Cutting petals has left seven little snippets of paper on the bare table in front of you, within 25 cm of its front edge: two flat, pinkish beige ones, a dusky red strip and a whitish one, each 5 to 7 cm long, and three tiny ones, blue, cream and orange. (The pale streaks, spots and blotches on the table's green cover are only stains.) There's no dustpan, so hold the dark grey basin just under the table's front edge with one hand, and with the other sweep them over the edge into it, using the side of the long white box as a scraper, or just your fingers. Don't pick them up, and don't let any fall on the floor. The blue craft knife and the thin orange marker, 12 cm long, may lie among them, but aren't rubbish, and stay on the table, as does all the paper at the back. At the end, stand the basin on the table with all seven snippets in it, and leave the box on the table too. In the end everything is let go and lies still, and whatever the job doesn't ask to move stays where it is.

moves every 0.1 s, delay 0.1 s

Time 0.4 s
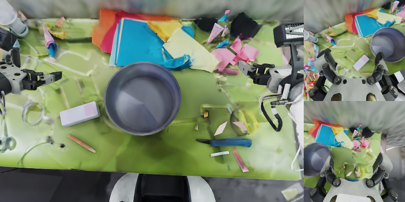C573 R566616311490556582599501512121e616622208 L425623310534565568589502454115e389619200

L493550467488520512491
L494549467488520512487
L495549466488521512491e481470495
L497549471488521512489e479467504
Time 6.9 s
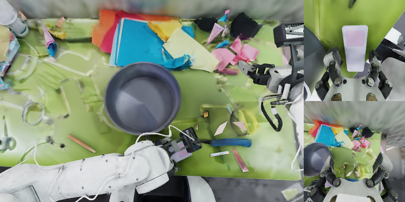C573 R566616311490556582599501512121e616622208 L512683253528595513541500409083e417630229

hold
R492505494499495497500
R485510489497489495500
R474518480495482491500 L497487498
R468522475494478489500e517480498 L493474497e490485519
R464525472493476488500e517477503 L485457497500496498500e481478522
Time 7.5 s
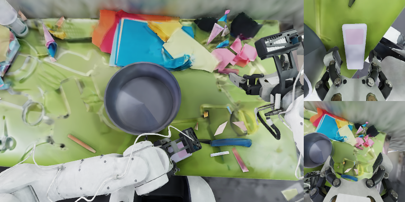C573 R559621306480561577595493530121e618620207 L511680252528595512542499409083e415628230

R467523473493476487500 L475447498501493498500
R466522473493476487500 L467446501499486496500
R465522473494476488500 L462449508499481496500e459457513
R465522471494476489500e500491520 L456465526500480496496e455459498
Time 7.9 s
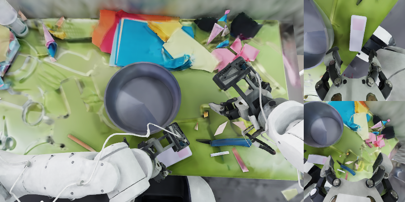C573 R545631294468573561576482562121e621615211 L500661250530595514556495417083e404617237

R467522470493476488500e499490524 L455479540500480496500
R471520469494476487492 L452491548499478497492
R471520468494476488492 L454496549498479496494
R471520465493475488487e488498527 L453499550498480496491e473474479
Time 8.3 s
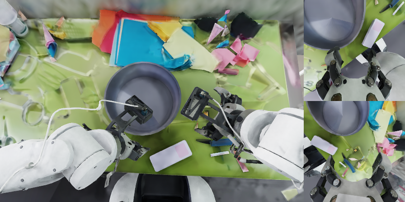C573 R532640281465584541547478585116e619613220 L483652265531593521576489436077e389605232

R472520464493475488491e488493531 L452499550498479497494e478475483
R475519464494476488487 L451498551498479498491
R475519463494476488491 L453497551498480497494
R478522466494475487487e482474543 L458503548498480496492
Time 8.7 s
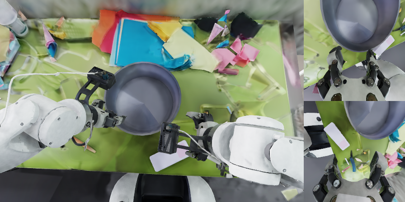C573 R521649266468593520511482598101e613611232 L465651285529592526590483460067e381597225

R480524470494475487491e475476543 L462508546498479496495
R483532478494476487495 L480518530498483497500
R485538485494476488500 L498525516498488498500
R489535491495481490500e471495523 L505519503498495499500
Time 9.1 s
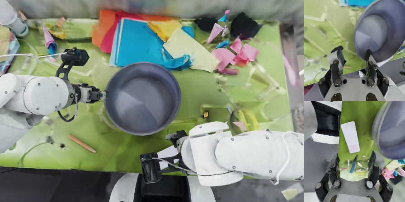C573 R514660254481598503474492596091e603605246 L453655301526591532596478484062e381598224

R492528494496486492500e475489521 L502509499
R497515499498492495500 L499502500
R499505501499498498500 L500502499
L500502499
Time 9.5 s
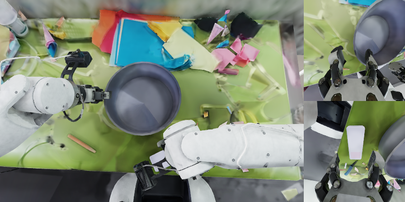C573 R511669252490599496458500591091e595603253 L454657301526591532596477487062e382600225

hold
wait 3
Re500486506
Re499473512
R502500502e497466514
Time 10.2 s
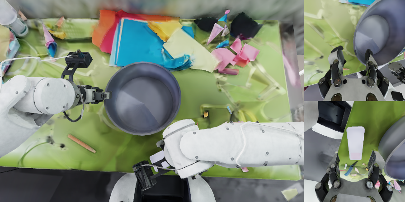C573 R510669252490599495458500591091e594600254 L454658301526591531596477487062e382600225

R502500501e495463514
Re493460514
R502500501e491456513
R502500502e488454512
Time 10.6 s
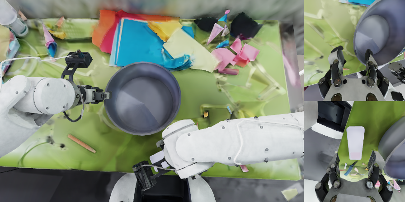C573 R510669252490599495458500591091e592589259 L454658301526591531596477487062e382600225

R503500502e486453511
R503501503e484452509
R503501503e481452507
R504500503e479452505
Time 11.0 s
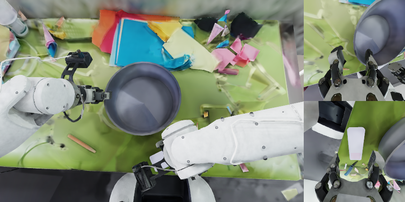C573 R510669251490599495457500590091e588576262 L454658301526591531596477487062e382600225

R504500504e477453503
R503500503e475455501
R503501503e472456499
R503500504e471457497
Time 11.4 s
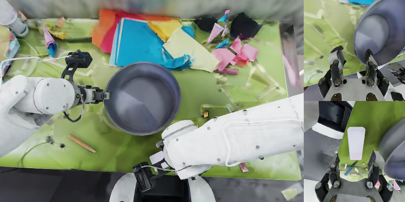C573 R510669251490599495457501590091e581563263 L454658301526591531596477487062e382600225

R503500504e469458494
R502500504e467460492
R503500504e465462490
R503500504e464464488
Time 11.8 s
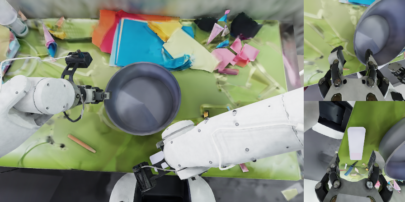C573 R510669251490599495457501590091e572551262 L454658301526591531596477487062e382600225

R502500504e463466486
R502500503e462469485
R502500504
R502500504
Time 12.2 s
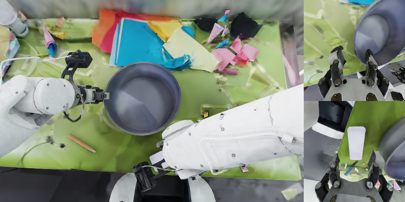C573 R511669252491599495457501590091e562542259 L454658301526591531596477487062e382600225

hold
hold
hold
hold
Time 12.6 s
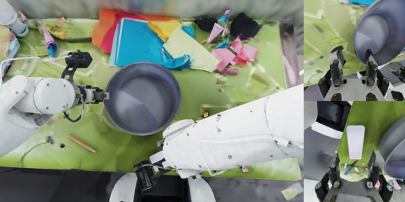C573 R511669252491599495458500591091e560540258 L454658301526591531596477487062e382600225

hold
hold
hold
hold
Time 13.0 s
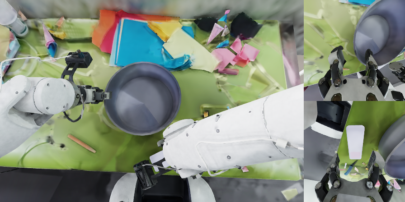C573 R511669252491599496458500591091e558540257 L454658301526591531596477487062e383601225

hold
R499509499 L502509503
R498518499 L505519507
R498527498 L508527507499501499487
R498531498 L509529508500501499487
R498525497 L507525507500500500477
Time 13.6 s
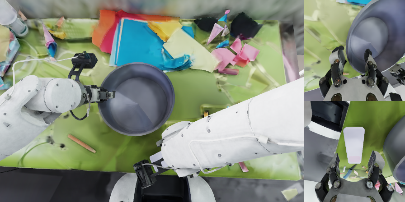C573 R510677253490599496458499591091e556545260 L456665304526591532596477487054e385604226

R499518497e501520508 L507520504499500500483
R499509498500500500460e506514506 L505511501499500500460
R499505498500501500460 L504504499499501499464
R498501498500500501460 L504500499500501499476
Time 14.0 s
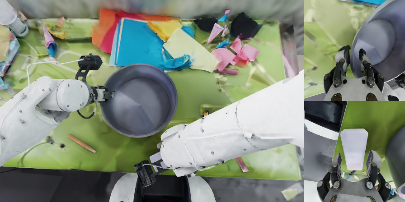C573 R510683252491600496458500591070e555552262 L457672306525591532597477488016e388607228

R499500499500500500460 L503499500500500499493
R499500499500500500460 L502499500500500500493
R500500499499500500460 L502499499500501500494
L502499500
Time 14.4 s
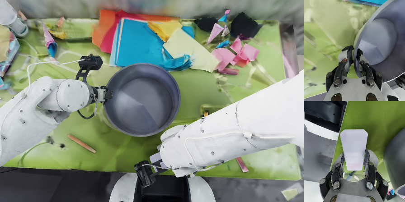C573 R510683252491600496459499591061e555552262 L458672306526591532597477488008e388608228

hold
hold
hold
hold
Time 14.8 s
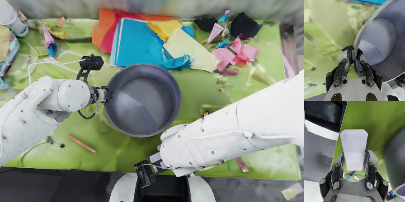C573 R510683252491599496459500591061e556551262 L458672306526591531596477487008e388607228

R503488499 L494490498500500499494
R507475499 L489480495500500497494
R519476502501511500490 L477481485500498498494
R529485504501521500490 L468488473500497499494
R539494502500526499490 L458496460500496500494
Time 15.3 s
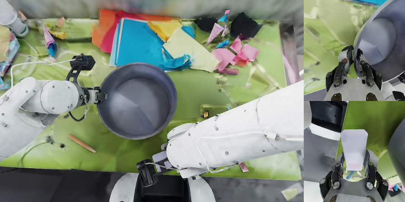C573 R514676252490599497468500595061e562546261 L453666302529590531596474488008e383601222

R541497502500527499490 L453499454500495501494
R542499501500528499490 L450502450499495502494
R541499501500528500490 L451502449499496502494
R541499501500528500490 L450503448499496502494
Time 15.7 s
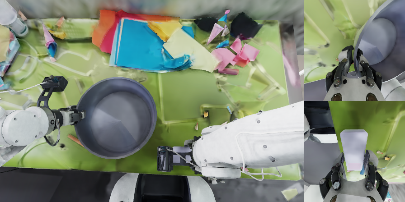C573 R530675253490599501506500600061e577545258 L436665285528590534596472494008e372578207

R541499501500528500490 L449504447498497503494
R540499501500528500490 L449504444497496503494e522419506
R540499500500529500490 L452503444498495502494e524438504
R539499499500529500490 L457503440498494502494
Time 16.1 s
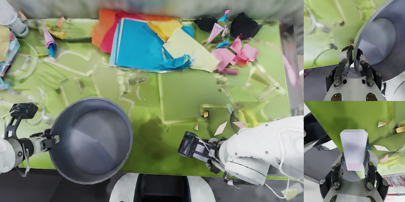C573 R546675254491599505545500589061e593545253 L417665265525590536596473499008e376543206

R539499497500528500490 L462502437498494501494
R538499494500528500490 L470501435498493501494
R538499492499529500490 L474502433497491501494
R537500489499528500490 L482502430497491500494
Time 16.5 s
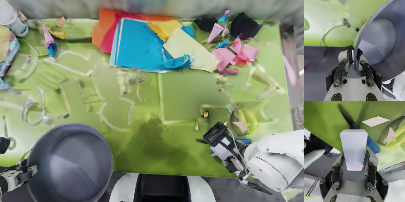C573 R561675252494599508577500564061e608546243 L404665242521590538596474508008e383530206

R537500488500528500490 L485501429498491500494
R536500484500529500490 L488502429498491500494
R535500484500529500490 L488503429498491500494
R534501484500528500490 L488515432498491500494
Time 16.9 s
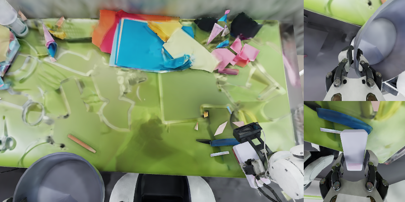C573 R576676247498600509596500529061e621548229 L399665216517590541595474519008e382532207

R533502485501528500490 L488526435497490500494
R522512490501518500490 L493545455498495500494
R510521495500508500490 L495558472
R504519498 L498565490
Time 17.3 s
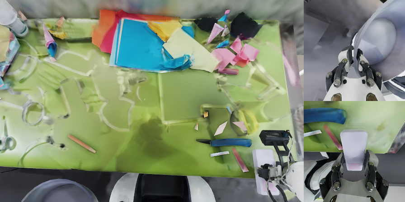C573 R587679242500599510600500499061e627550217 L395678195513591540592474529008e374550203

R501513499 L499566497
R500505501 L510558511
L519550521
R500500500 L500500500500500500494
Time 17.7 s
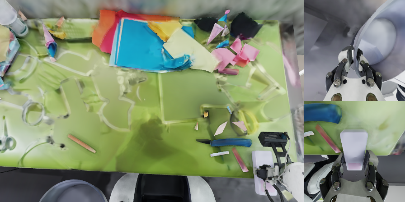C573 R588683241501600509600499497061e629555217 L397703195513591539592475529008e370572199

L500500500
L497506496
L508508506
L499500502
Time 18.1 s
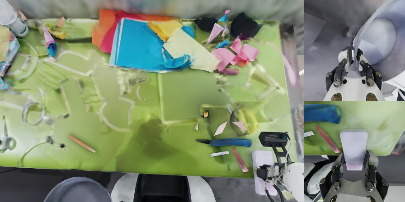C573 R588683242501600510600499497061e629555217 L399705196513591539592475529008e371576199

hold
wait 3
L508502510
L516505519501500500494
L531504533
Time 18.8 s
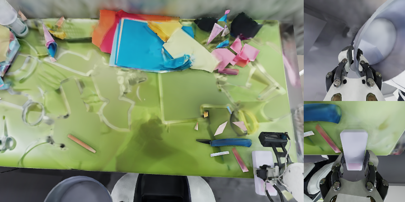C573 R588683241501600510600500497061e629555217 L400706198512591539593476529008e371576199

L540503540502500499494
L546499544502500498494
L546497542
L547496541
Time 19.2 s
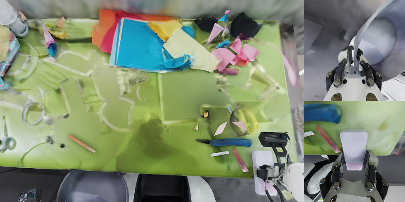C573 R588683241501600510600500497061e629555217 L413707212512591540593476528008e371580200

L548496541
L550496538
L552497535
R492500502 L555497530
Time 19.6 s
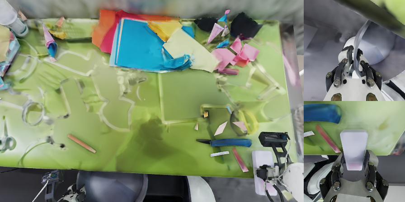C573 R588683241501600510600500497061e629555217 L431706226511591540593476528008e373588202

R483500503 L556497526
R476500501 L557497518
R474500499e497513516 L556496512
R473501500499499501490e494511521 L545497506e519533497
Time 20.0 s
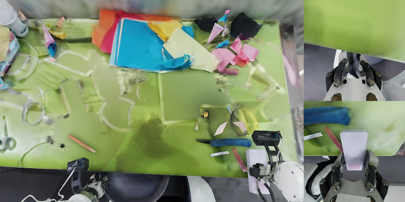C573 R581682243501599510600499497061e629559219 L451706235511591540593476528008e378602204

R474501500 L534497504e515525497
R474501499 L517499500
R473501499 L507500499
R473501499e485507529
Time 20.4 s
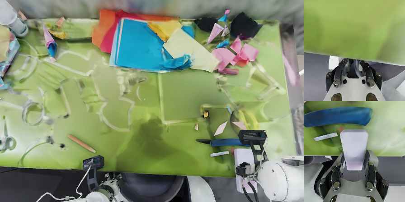C573 R572683243501600510600499497061e627564227 L462705236513590541593474528008e383611203

R474500499e482504532
R474500500500497500490
R474500500
R473501500 Le500499507
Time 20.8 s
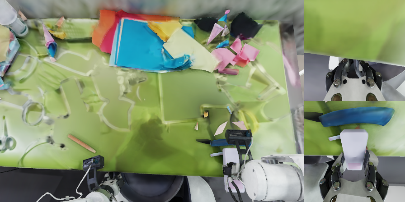C573 R562682243501599510600499498061e621567237 L462705236513590541593474528008e384611204

R474501500e475502530 Le500499508
R475501501500498500490e470497532 L501499502
R476500503500497499490
R475500502
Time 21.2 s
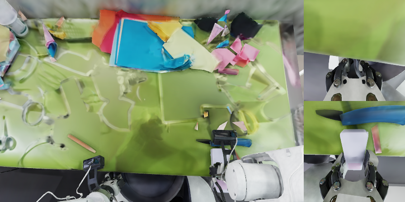C573 R552683243501600510600500499061e612570247 L462705236513591540592474528008e384611205

R474501501e471501523
R474501501500498501490e466495525
R475500504
R475500504 Le500498509
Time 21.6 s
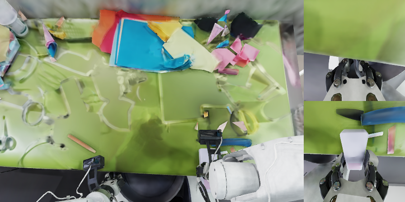C573 R542683244500600509600500501061e601570256 L462705236513590541592474528008e384611206

R474500503e465495518 Le500498510
R474500503e459489518
R476500506
R475500506
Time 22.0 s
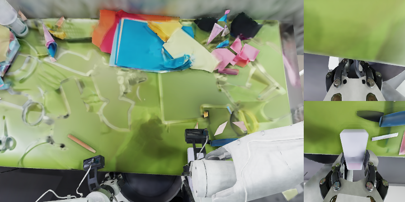C573 R532683245500600509600500501061e589569262 L462705236513590541592474528008e384611208

R474500504e463491510
R474500504e459486509
R476500507
R476500507 Le501499509
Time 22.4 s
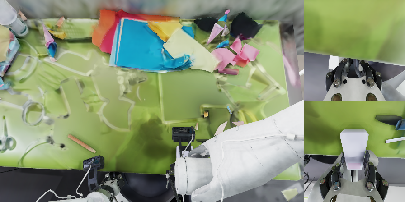C573 R522683246500600509600500501061e576566265 L462705236513591541592474528008e384611208

R474500506e469494503 Le501498510
R474500505e466491501
R475499507
R476499507
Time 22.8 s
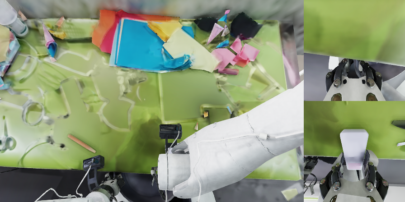C573 R513683248500600509600500501061e565564266 L462705236513590541592474528008e384610210

R476500505
R493487502e487480496
R508473499e500463493
R533477512501500499490 Le501499509
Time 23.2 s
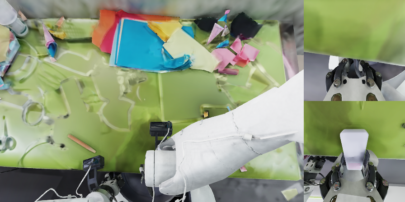C573 R507680249499600509600500501061e561561265 L462705236513591541592474528008e384610210

R548490522 Le501499510
R559498527500503499490
R559499525500503499490e539478486
R559500525500503499490e534479484
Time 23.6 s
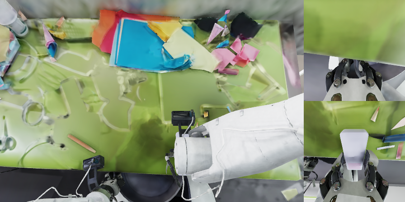C573 R525675258500600509600500501061e575551261 L462705236513590541592474528008e384610212

R560500526
R560500527500503499490
R559499528500503500490
R560499528501503500490 Le501498509
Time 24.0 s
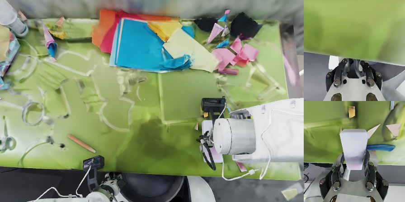C573 R548676267500600509600500500061e588544255 L462705236513591541592474528008e384610213

R561500528501503499490 Le502498510
R560500528500503499490
R560499529500503499490
R560499528501503499490
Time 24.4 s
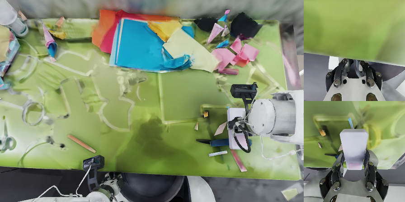C573 R571676278499600509600501497061e597542249 L462705236513590541592474528008e384609215

R560500527501503499490
R541510519
R524520511 Le502498509
R507519501 Le502498509
